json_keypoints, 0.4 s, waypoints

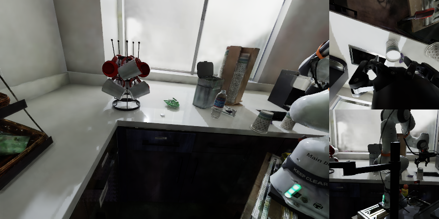R 475 64 132, 20 15 -97, -87 48 -10, 89. Camera -655 160 392, 68 60 -42, 70 -71 11
{"arm": {"points": [451.4, 46.3, 248.3, 522.5, 38.3, 137.7, 427.9, 90.6, 126.5]}}

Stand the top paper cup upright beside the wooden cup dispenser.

{"arm": {"points": [439.3, -2.1, 228.3, 520.9, 52.2, 140.2, 421.2, 95.6, 141.8]}}
